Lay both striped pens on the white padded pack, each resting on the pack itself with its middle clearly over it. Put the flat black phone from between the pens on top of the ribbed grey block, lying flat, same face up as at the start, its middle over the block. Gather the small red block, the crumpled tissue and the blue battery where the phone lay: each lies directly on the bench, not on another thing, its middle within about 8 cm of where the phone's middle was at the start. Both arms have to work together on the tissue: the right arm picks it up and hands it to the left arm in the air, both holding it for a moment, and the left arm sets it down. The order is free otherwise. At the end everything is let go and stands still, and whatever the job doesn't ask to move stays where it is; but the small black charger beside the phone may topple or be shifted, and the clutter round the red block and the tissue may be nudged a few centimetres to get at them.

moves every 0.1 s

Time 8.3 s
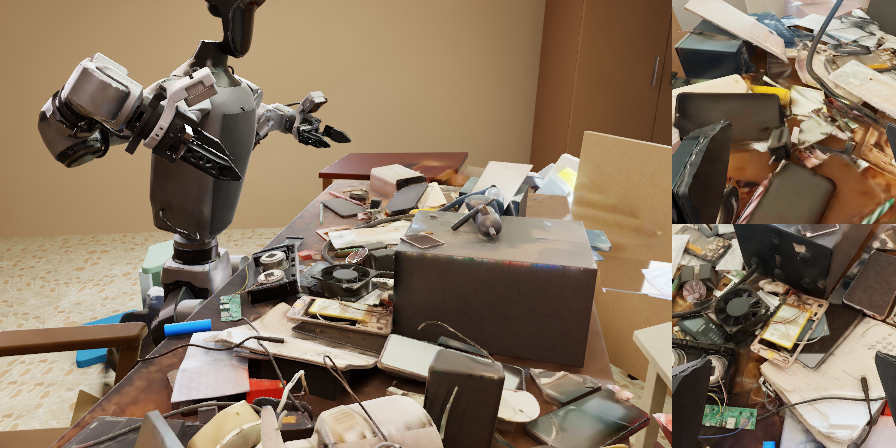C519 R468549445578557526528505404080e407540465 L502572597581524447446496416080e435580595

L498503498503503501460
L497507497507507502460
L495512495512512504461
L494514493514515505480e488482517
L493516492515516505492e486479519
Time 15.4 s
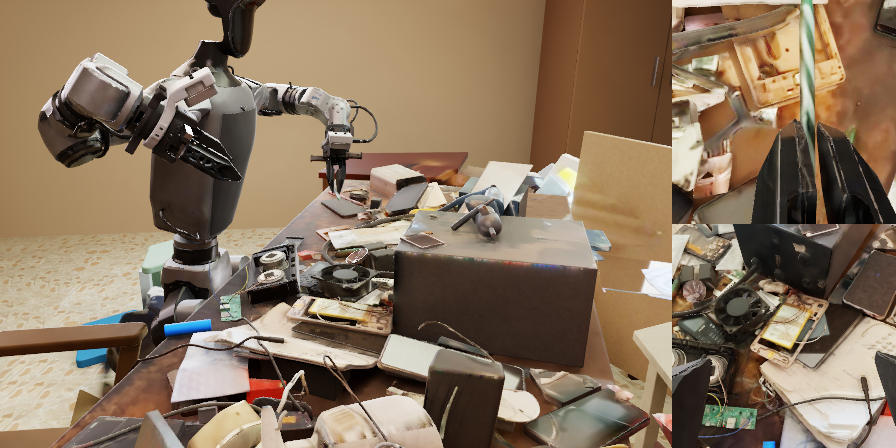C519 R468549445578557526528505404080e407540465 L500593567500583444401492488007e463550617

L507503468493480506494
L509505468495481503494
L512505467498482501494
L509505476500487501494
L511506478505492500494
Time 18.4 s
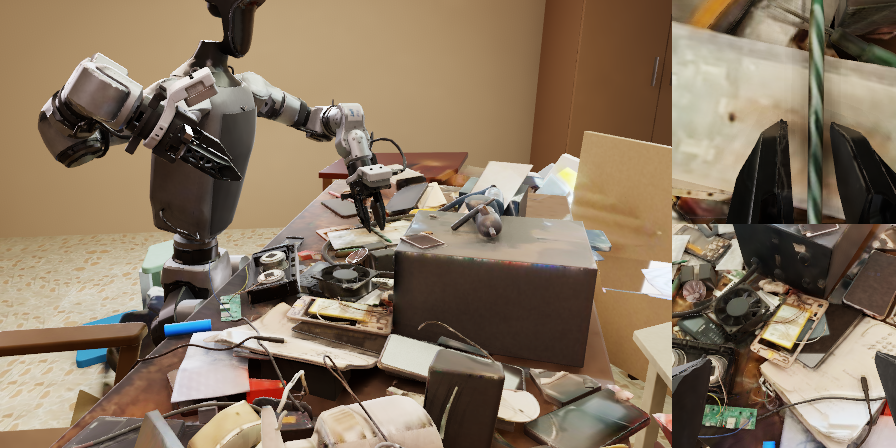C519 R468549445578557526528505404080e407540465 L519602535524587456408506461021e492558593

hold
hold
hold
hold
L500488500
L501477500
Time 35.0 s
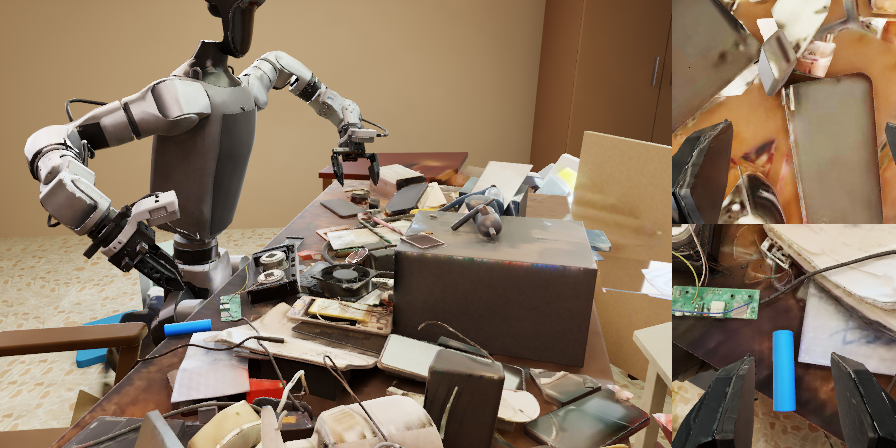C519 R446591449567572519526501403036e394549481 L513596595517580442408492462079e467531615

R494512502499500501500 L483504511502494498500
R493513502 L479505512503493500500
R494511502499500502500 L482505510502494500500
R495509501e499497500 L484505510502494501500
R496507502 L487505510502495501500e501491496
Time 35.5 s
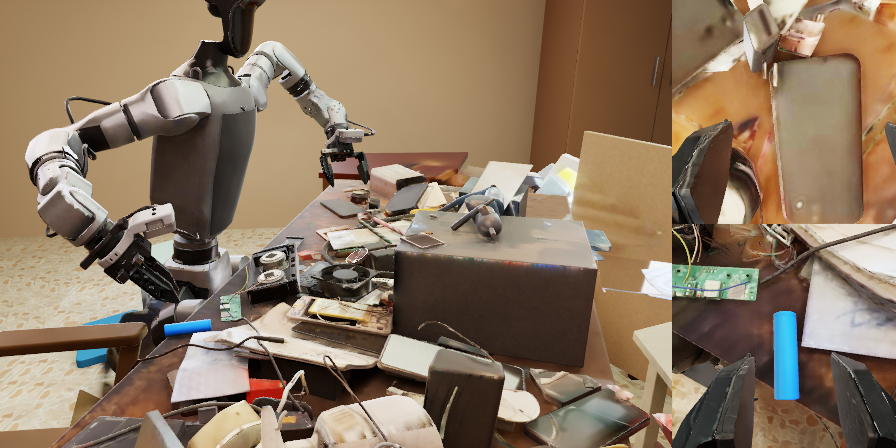C519 R444596449565574518526500403036e394551482 L507597598523580445410496456079e465526614

R497505502 L488504510503495501500e502492496
R499503502 L493501508502496499500
R498503502 L498498505501496498500
R498503501 L493502509502496501500
R498504501500500501500 L489504511503495502500
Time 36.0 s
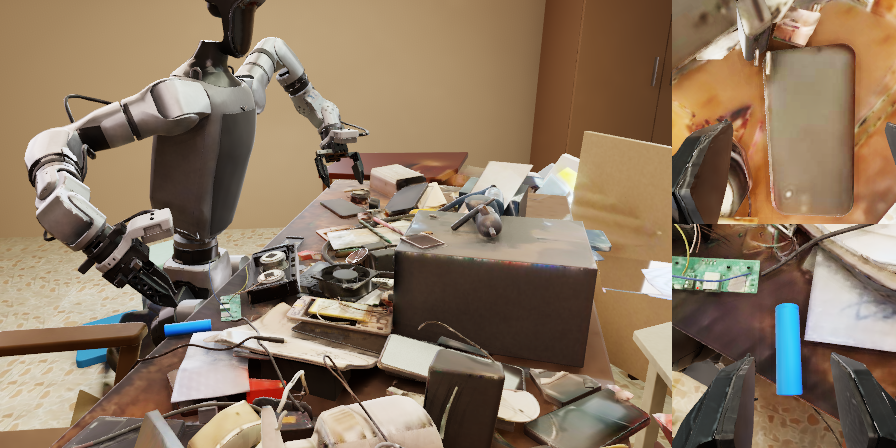C519 R443597449565574518526500403036e394551482 L505597599526580446411499454079e465524613

R498504501 L490504511503496502500
R498502502 L491504510502496502500
R499501502 L493504509502497503500
L493504509502497503500
L493503510502497503500
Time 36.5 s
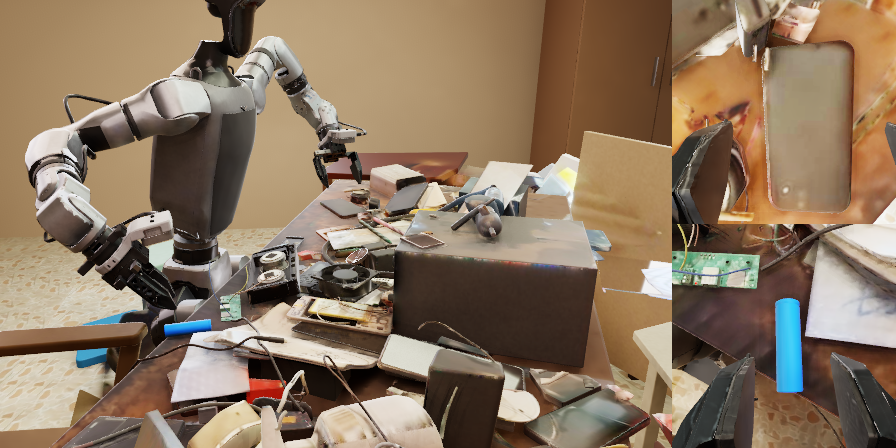C519 R443598449564574518526500403036e394551482 L504597599527580447412499453079e465524613

L493503510502497503500
L496502508502497502500
L498501505
L498501503
L498501501
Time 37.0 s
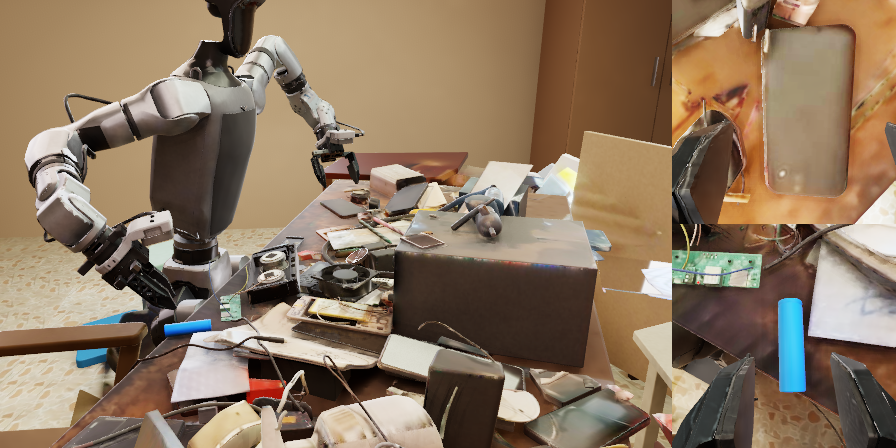C519 R443598450564574518526501403036e394551483 L503598601527582449413498451079e465523613

hold
hold
hold
R501503500 L500506497
R502507500 L499513493
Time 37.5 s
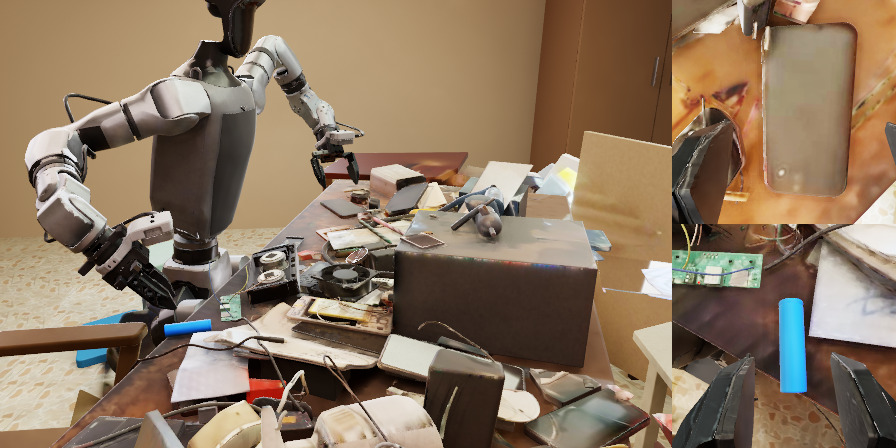C519 R443599450564574518526501404036e394551483 L503599601528582450414498450079e465524613

R504514500 L500519491
R503518500 L502520490
R503519501 L504517492
R502516501 L505514495
R501514501 L505511495
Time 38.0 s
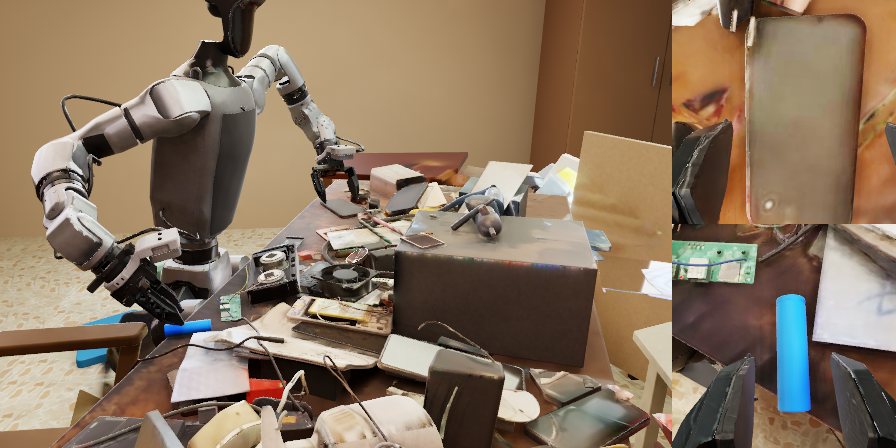C519 R445605450565574518526501403036e396555482 L503607598527582450414497450079e466529615

R501511500 L504509496
R501509500 L504507496
R501507500 L504505496
R501507500 L504505496
R502507500 L503505496
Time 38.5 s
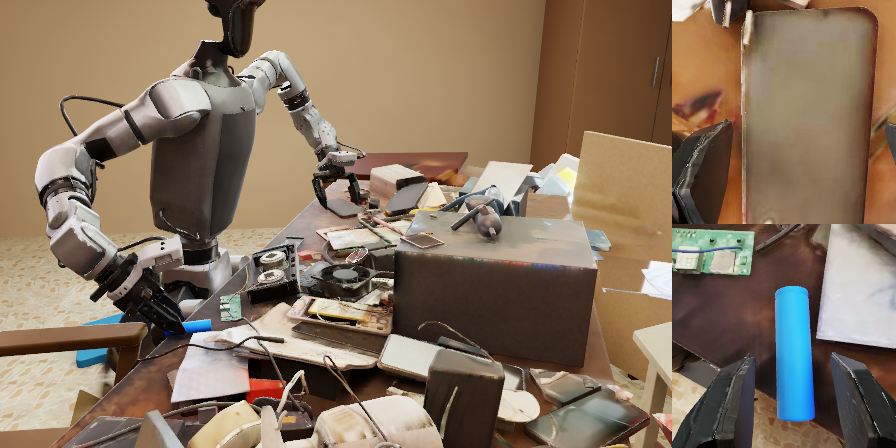C519 R445608450565574518526501403036e397557482 L503610597527582450414497450079e467532615

R502506500 L503505496
R501505501 L504503496
R500503500 L502502496
L500502497
R501501500500500500464 L500502497500502500460
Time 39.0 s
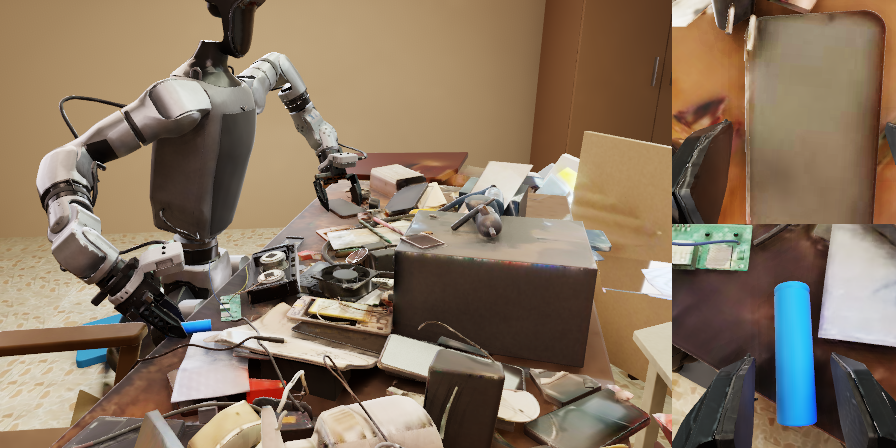C519 R445610450565574518526501403029e397558482 L504610597528582450413499450074e467533615

R501501500500500500464 L500502497500502500460
R501500500500500500479 L499502497499502501460
R501500500500500500483 L499502497499501500460
R500500500500500500483 L499502497499501500460
R500500500500500500483 L499502497
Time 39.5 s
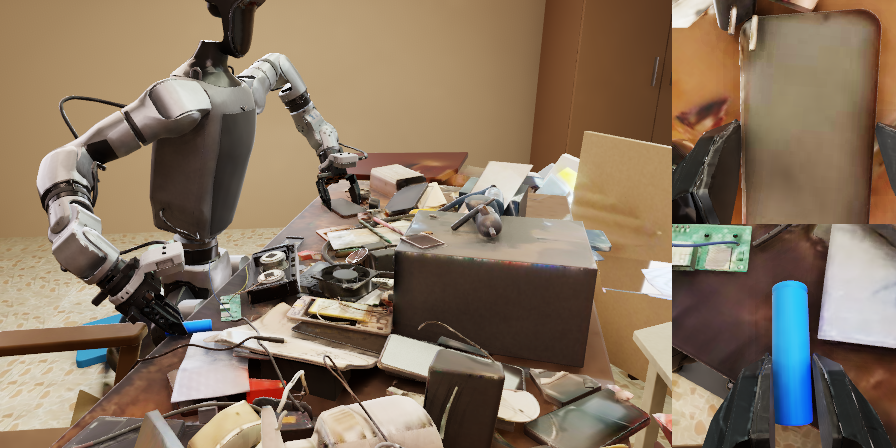C519 R446610450565574518526501403018e397558482 L505610597527582450413499451069e467533615

L499502497
L499502497
L499501497
L499502497
L499502497
L499502497
L499502497
L499501497
L499502497
R500487500 L496501496
R500474500 L494500496
R505462501 L493498496
R512457501 L492496497
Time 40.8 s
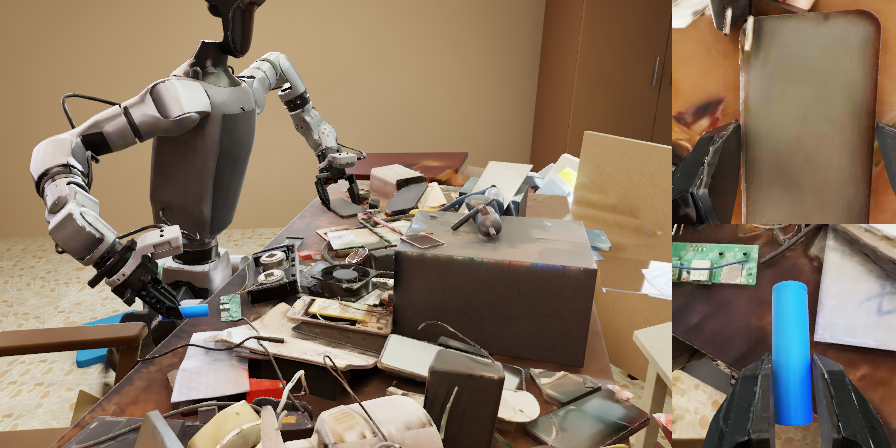C519 R445602451563575517525501403018e395553482 L503610596528582450413499451069e467533615

R514456502 L493495498
R512467501 L497494500
R517480512502499497490 L499491501
R523489523505497496490 L499488501
R528492530506496496490 L499486501
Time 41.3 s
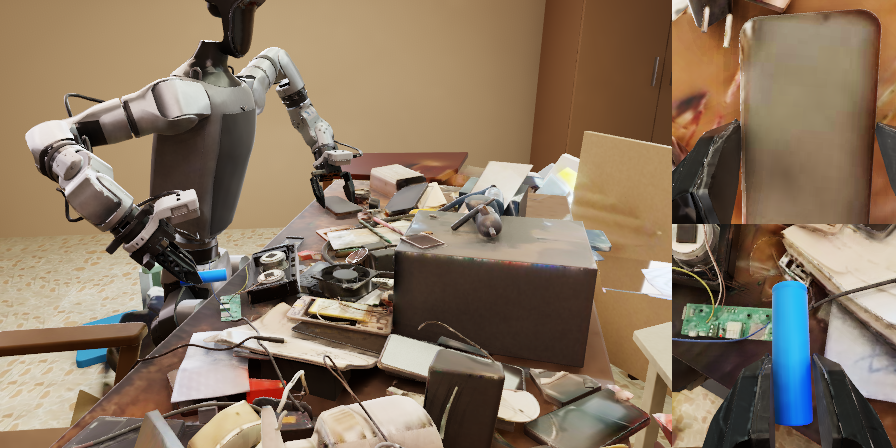C519 R453591456565573521528503404018e393548481 L501608596526582450412498452069e466530615

R520495522505497497490 L500489500
R521496524505497497490 L501485501
R524496526506497497490 L501479503
R528495533507496497490 L501474505
R520496524506497498490 L501481503
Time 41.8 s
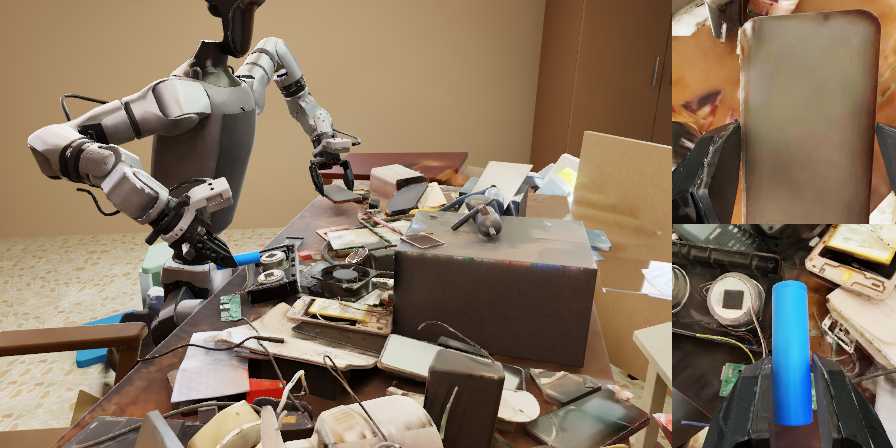C519 R463590467567568530533509406018e395549479 L500601598526583450412498452069e465524613

R519497525506497498490 L504484503499498499490
R523496527506497497490 L507484504499496499490
R527495534507496497490 L510481506500495499490
R519497525506497498490 L508486504500496499490
R517498526506497499490 L511489504500494498490
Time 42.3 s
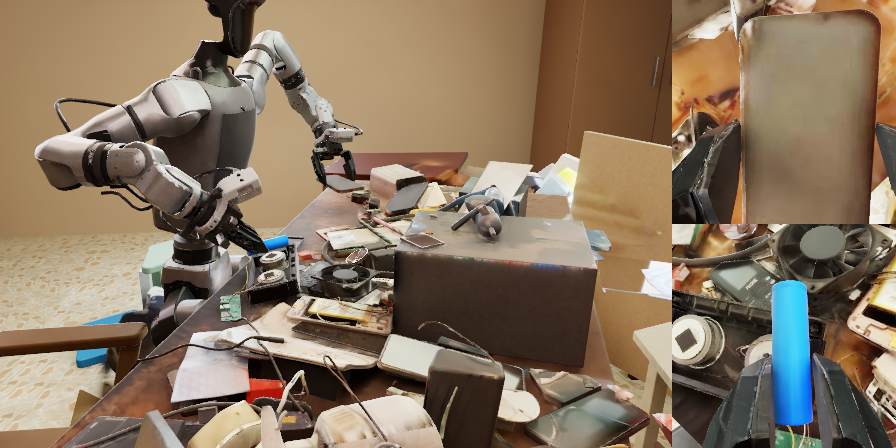C519 R473588477568563537537514408018e399553475 L502596599527583451415497448069e465520611

R520498529506496498490 L515490505500492498490
R524497536506494497490 L519489507500491498490
R515499527505496499490 L515490506500493498490
R514500529505496500490 L516490507500493498490
R516499533504495499490 L517489507500492498490
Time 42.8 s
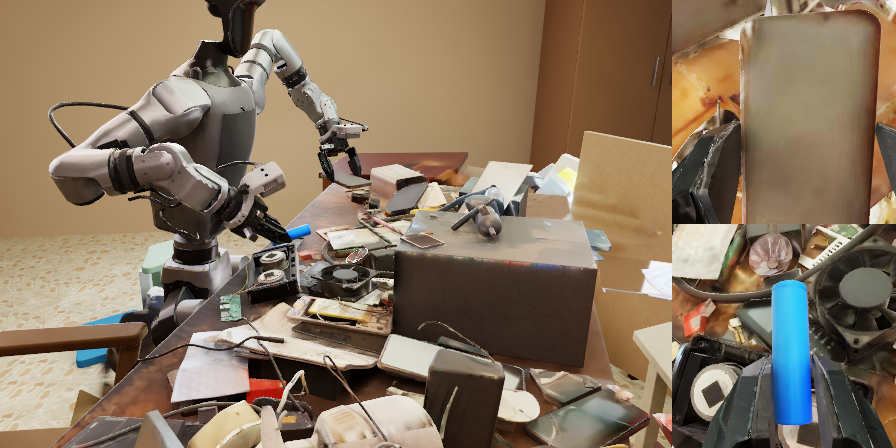C519 R482587488568559544542518411018e406557471 L506594601532583453421496439069e464520611

R520498540504492498490 L521488509501490497490
R511500530504494500490 L516490507501493497490
R510501531503494500490e521505490 L516490508501493497490
R511501535502493500490e525507491 L518489509501492497490
R515499542502491499490 L520488510501490497490e495502503
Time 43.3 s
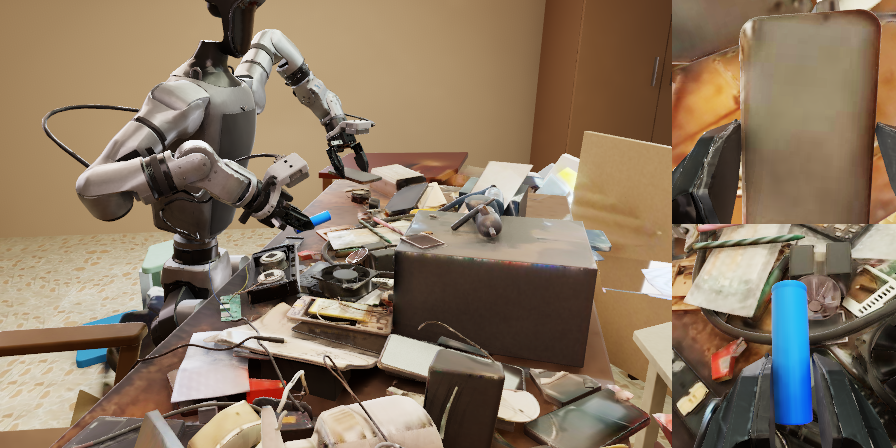C519 R490586502566555551551518416018e417563467 L512592604537583458428497430069e464520611

R508501532503493500490 L517490507500493497490e495502503
R504504533501493501490 L513493509501493499490
R507503536500492500490 L510497514502491501490
R510501545500489499490 L517491511501491498490
R503504533500492502490 L516490507500493497490
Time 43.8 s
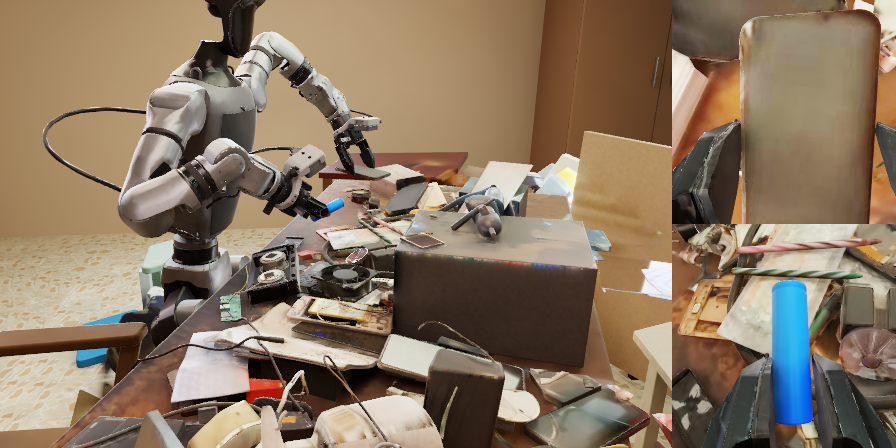C519 R495586516561553559560517422018e432570468 L516591607540584463437496423069e464521612

R501506532498492502490e530506504 L516490509500493497490
R502505536497491501490e535506508 L517491510500492496490
R504503544497488500490 L518491513500491496490
R500504532497491501490 L515491510500493496490
R499506531496491501490 L516490511501493496490
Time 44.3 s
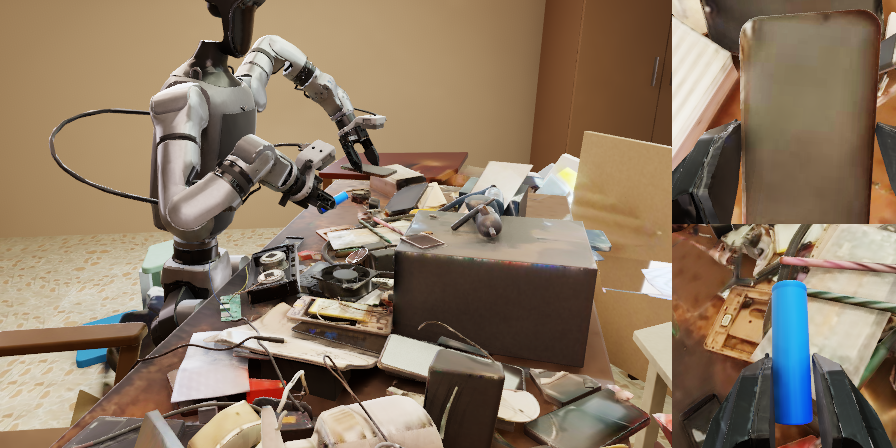C519 R498588530554556563569514429018e446573473 L520591611544584468445496416069e465523613

R500505536495490500490 L517490512501492496490
R502503544495488500490 L518491514500491496490
R500505530495491500490 L515490511500493496490
R499506529494491500490 L515490511500493496490
R501505534493490499490 L516490513501492496490
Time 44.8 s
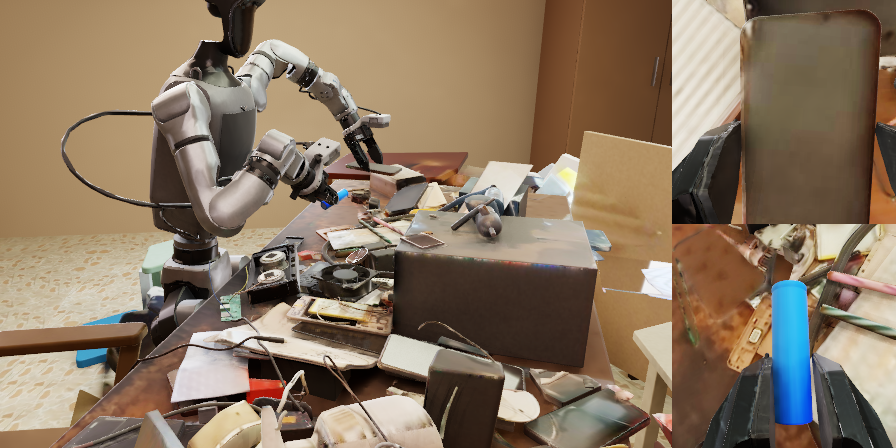C519 R499589545545560566578510438018e458575482 L524591615547584473455496411069e466526613

R502503543493488498490e535490527 L518491516501490496490
R501505529494492499490e525489516 L515490512501493496490
R501506529495492500490 L515490513501493496490
R500504537496490500490 L516490514501493496490
R503504543495489499490 L517490517501491496490
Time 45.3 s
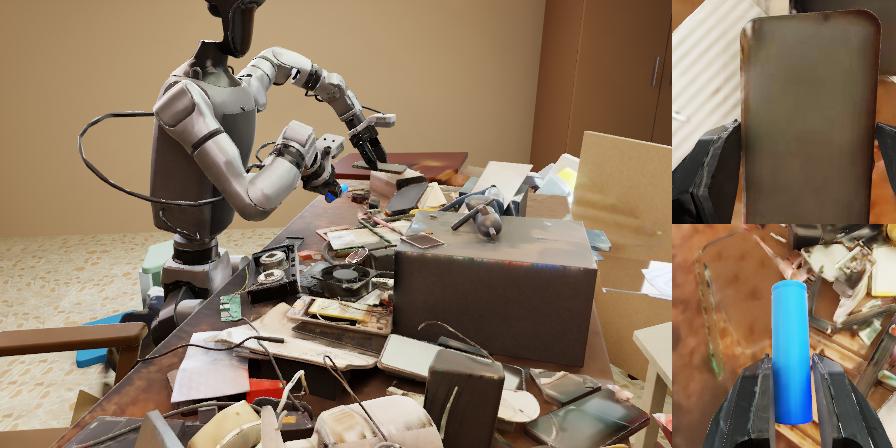C519 R500591560536566567586505449018e470571493 L528592620550584478466496406069e468529614

R504504529495493498490 L514489514502493496490
R504508528495494499490 L514489514502493496490
R504510532495494499490 L515490515502492497490
R505511540495493499490 L516490517501491496490
R506509527495495498490 L513489516502493496490
